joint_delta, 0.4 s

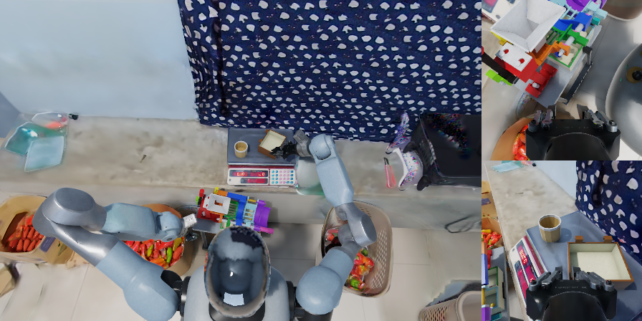R joints 0 55 -13 65 14 -37 -62, 682 -131 164, 34 62 -71, 88 -47 0, 18. L joints -79 -42 144 -136 -82 21 -13, 309 206 66, 26 -19 -95, -90 -41 -17, 42. Camera -88 -12 1334, 52 2 -85, 4 -100 0

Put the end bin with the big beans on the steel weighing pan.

R543347399664694450577501 L500500500500500500500501
